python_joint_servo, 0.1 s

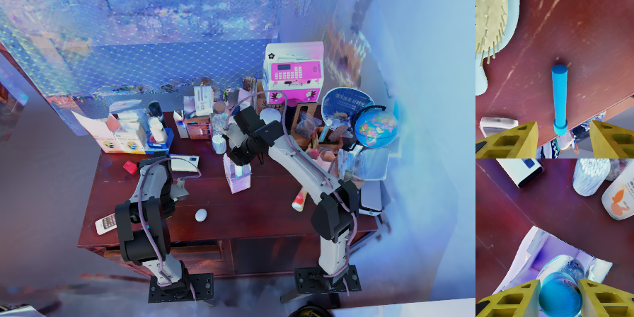R joints 33 110 107 -60 -7 -12, 381 29 195, 31 35 -89, 73 -68 -1, 27. L joints 7 98 65 -67 -16 58, 244 317 65, -21 26 -94, -80 -61 1, 39. Camera -97 50 974, 51 -2 -86, -5 -100 -1
right.servo_j([0.571, 1.923, 1.873, -1.051, -0.127, -0.214])
right.gripper.move(0.027)
left.servo_j([0.123, 1.709, 1.130, -1.177, -0.285, 1.016])
left.gripper.move(0.039)

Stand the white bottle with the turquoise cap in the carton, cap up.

right.servo_j([0.560, 1.864, 1.764, -0.937, -0.131, -0.214])
right.gripper.move(0.000)
left.gripper.move(0.038)
